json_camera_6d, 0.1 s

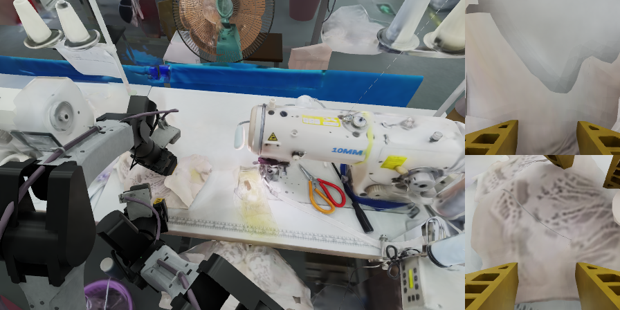R -225 131 707, -16 -43 89, 98 -16 10, 40. L -203 26 756, 8 34 94, 90 38 -22, 42. Camera 670, 0 -59 -80
{"right": {"position": [-0.225, 0.131, 0.707], "rotation": [-0.102, -0.886, -0.453, 0.982, -0.164, 0.099], "gripper": 0.040}, "left": {"position": [-0.203, 0.026, 0.756], "rotation": [0.429, -0.861, 0.271, 0.899, 0.380, -0.218], "gripper": 0.042}}

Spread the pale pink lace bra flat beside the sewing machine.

{"right": {"position": [-0.225, 0.131, 0.707], "rotation": [-0.102, -0.886, -0.453, 0.981, -0.164, 0.099], "gripper": 0.040}, "left": {"position": [-0.191, 0.020, 0.734], "rotation": [0.383, -0.865, 0.323, 0.904, 0.280, -0.323], "gripper": 0.042}}
